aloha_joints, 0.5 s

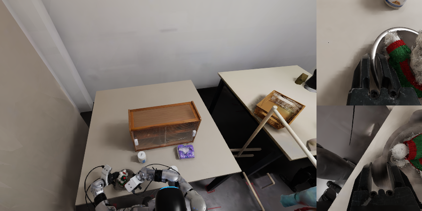R joints -77 19 76 43 18 15 52, 168 215 37, -24 53 -81, 69 68 24, 23. L joints -2 65 3 37 -35 12 -75, 257 314 37, 58 -59 -56, -57 -79 24, 10. Camera -65 49 1066, 68 -3 -74, -5 -100 -1
[-0.038, 1.141, 0.059, 0.645, -0.617, 0.211, -1.301, 0.13, -1.336, 0.330, 1.327, 0.751, 0.307, 0.259, 0.916, 0.28]

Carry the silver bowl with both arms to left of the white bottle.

[-0.029, 1.139, 0.057, 0.635, -0.616, 0.219, -1.299, 0.27, -1.333, 0.334, 1.325, 0.766, 0.307, 0.252, 0.924, 0.47]
